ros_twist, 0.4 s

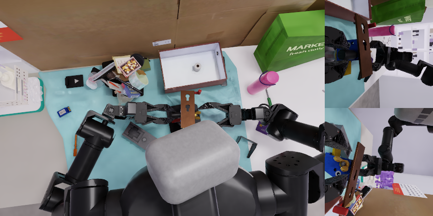R 239 -117 166, 9 100 0, 99 -9 10, 51. L 258 -15 161, -12 -96 -26, -99 13 -1, 22. Camera 139 44 1116, 16 -2 -99, -12 -99 0

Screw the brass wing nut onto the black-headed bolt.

right_twist: {linear: {x: -0.002, y: 0.002, z: -0.002}, angular: {x: -0.12, y: -1.34, z: 0.03}}
right_gripper: {position: 0.052}
left_twist: {linear: {x: 0.000, y: 0.000, z: 0.000}, angular: {x: 0.00, y: 0.00, z: 0.00}}
left_gripper: {position: 0.000}
